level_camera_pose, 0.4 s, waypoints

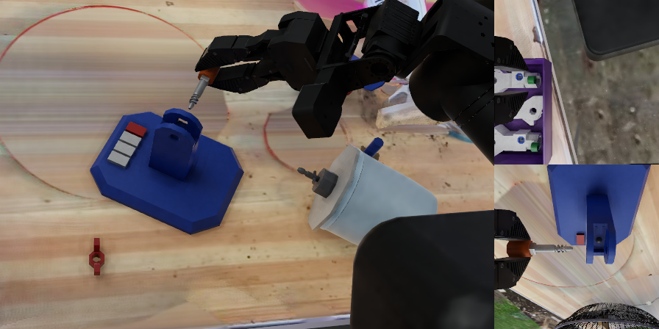R 107 737 594, -67 70 25, -66 -71 24, 21. L -217 756 243, 0 100 0, -100 0 8, 27. Camera 850, 18 84 51, 98 -21 0
R527684398433570525434429524021 L446689311500600500400500508027

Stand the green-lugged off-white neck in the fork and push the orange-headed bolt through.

R527684398433570525434429524010 L446693310500600500400500507026
